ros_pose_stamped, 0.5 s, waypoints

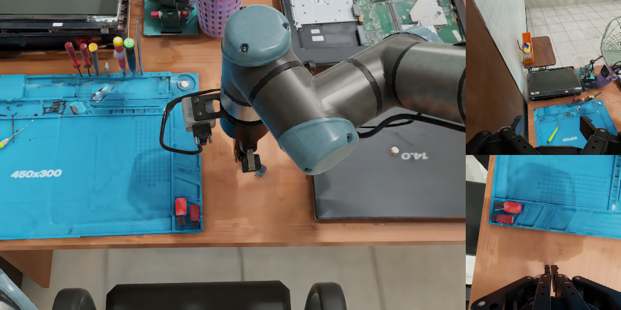R 367 -34 34, 0 0 -100, 99 13 0, 6. L 378 413 459, 55 -4 -83, -12 -99 -3, 88. Camera -11 22 835, 42 -5 -90, -3 -100 4
right_pose: {position: {x: 0.3675, y: -0.0341, z: 0.0338}, orientation: {x: 0.659, y: 0.752, z: 0.000, w: 0.001}}
right_gripper: {position: 0.0056}
left_pose: {position: {x: 0.3785, y: 0.4132, z: 0.4585}, orientation: {x: 0.955, y: -0.062, z: 0.291, w: 0.004}}
left_gripper: {position: 0.0876}

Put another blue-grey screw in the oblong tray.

right_pose: {position: {x: 0.4144, y: 0.1398, z: 0.0475}, orientation: {x: 0.426, y: 0.903, z: 0.019, w: 0.047}}
right_gripper: {position: 0.0003}
